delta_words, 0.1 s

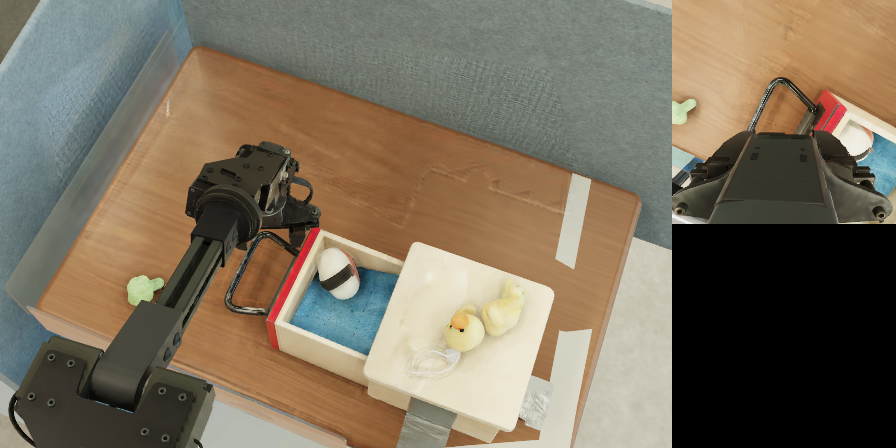R -66 751 357, -6 100 5, 100 6 7, 42. Camera 871, 0 90 44, 100 0 0

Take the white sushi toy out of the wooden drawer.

R right 22 down 1 near 12 tipaway 4 ccw 7 close 1
